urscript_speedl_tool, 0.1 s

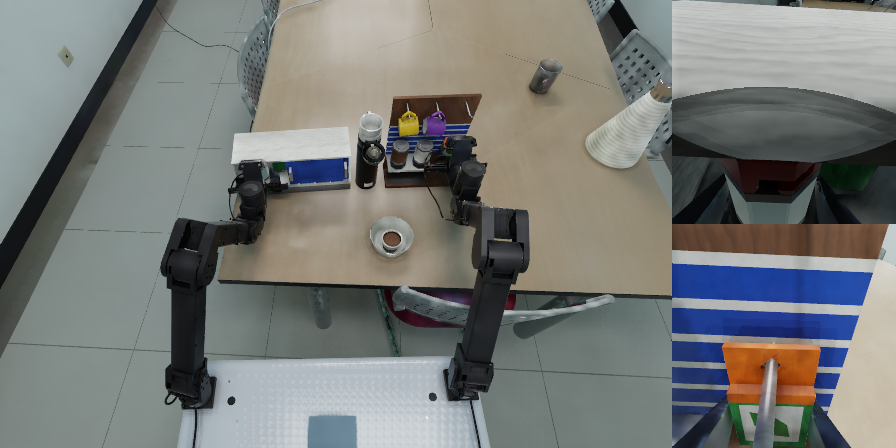R 318 808 717, -2 14 99, 100 0 2, 44. L -245 854 680, -7 20 98, 100 0 7, 55. Camera 921, -2 87 50, 100 2 0

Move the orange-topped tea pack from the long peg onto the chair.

speedl(in_tool([0.001, 0.002, -0.029, 0.00, 0.00, 0.00]), a=5) # right
rq_move(167) # right
speedl(in_tool([-0.049, -0.001, -0.205, -0.01, -0.05, 0.02]), a=5) # left
rq_move(91) # left
